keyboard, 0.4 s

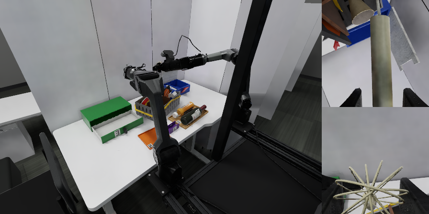R -21 343 971, -69 34 64, 71 18 67, 45. L -67 404 972, 41 43 80, -67 -46 59, 33. Camera 662, 0 54 84, 100 0 0

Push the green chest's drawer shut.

R> d1 f8 w26 q1 l7 x45 L> a22 f5 s35 k2 q2 j5
